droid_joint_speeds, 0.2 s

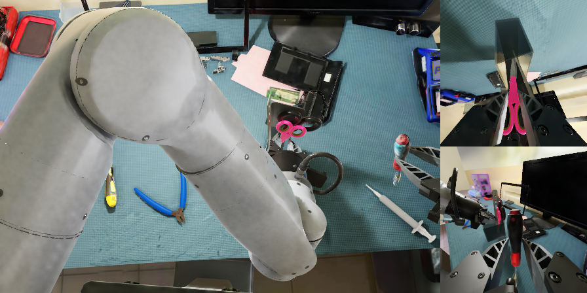R joints -3 27 -29 -111 59 -15 48, 284 -313 190, 57 71 -41, 78 -62 0, 23. L joints -15 -113 39 -109 30 40 -72, 326 -128 116, 74 -9 -66, 24 96 13, 18. Camera 103 -21 807, 28 2 -96, 7 -100 0

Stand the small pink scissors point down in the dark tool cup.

[0.00, 0.00, 0.00, 0.00, 0.00, 0.00, 0.00, 1.00, 0.04, -0.01, 0.04, 0.02, 0.02, 0.02, 0.01, 1.00]
